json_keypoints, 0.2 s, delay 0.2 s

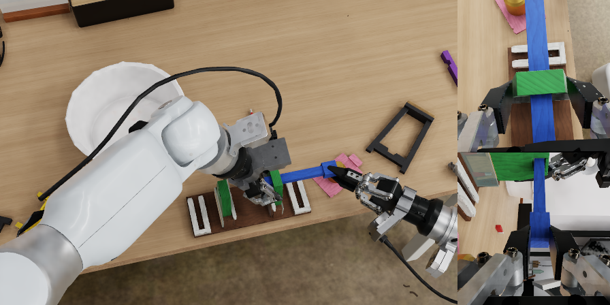R 545 -202 96, 67 74 0, 0 0 100, 18. L 554 -101 71, -1 -50 -87, -100 3 0, 52. Camera 181 80 1010, 44 -11 -89, -24 -97 0
{"right": {"points": [465.1, -291.6, 96.0, 545.3, -202.2, 77.5, 545.2, -202.3, 115.3]}, "left": {"points": [555.5, -40.7, 175.0, 517.9, -99.6, 71.1, 589.6, -101.7, 71.1]}}

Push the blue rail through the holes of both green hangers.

{"right": {"points": [466.2, -260.9, 96.2, 546.4, -171.6, 86.5, 546.4, -171.6, 106.5]}, "left": {"points": [555.6, -40.6, 175.0, 538.6, -100.0, 71.1, 569.3, -100.9, 71.1]}}
